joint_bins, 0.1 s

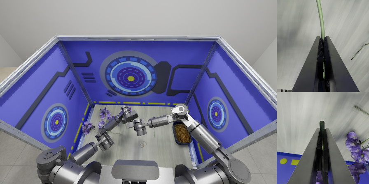R joints -3 106 -26 -66 -103 -67 87, 458 65 194, 32 18 -93, -34 94 7, 2. L joints 32 101 -50 -68 -28 114 -89, 498 82 182, 8 -15 -99, 43 -89 17, 1. Camera -90 -21 1312, 67 3 -75, 3 -100 -2

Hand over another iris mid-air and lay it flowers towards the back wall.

128 128 128 128 128 128 128 0 128 128 128 128 128 128 128 0
